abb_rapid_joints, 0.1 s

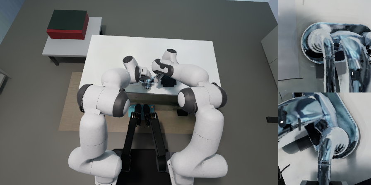R joints 0 43 11 -95 6 124 -9, 620 -114 62, -26 19 -95, 81 -50 -32, 12. L joints -11 34 -7 -111 -25 146 53, 591 38 82, -3 -31 -95, -6 -95 31, 40. Camera 20 53 1127, 41 -1 -91, 2 -100 2
T_ROB_R: MoveAbsJ [-0.3,43.5,11.5,-94.6,6.3,124.1,-8.5], vmax, fine, tool0;
T_ROB_R: g_MoveTo 11.9;
T_ROB_L: MoveAbsJ [-10.5,33.9,-6.9,-111.2,-25.3,145.7,53.4], vmax, fine, tool0;
T_ROB_L: g_MoveTo 39.8;

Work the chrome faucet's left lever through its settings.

T_ROB_R: MoveAbsJ [0.7,47.7,11.2,-86.2,-0.4,117.1,-17.7], vmax, fine, tool0;
T_ROB_R: g_MoveTo 0.0;
T_ROB_L: MoveAbsJ [-11.5,37.3,-6.8,-108.2,-25.4,147.3,51.8], vmax, fine, tool0;
T_ROB_L: g_MoveTo 39.7;
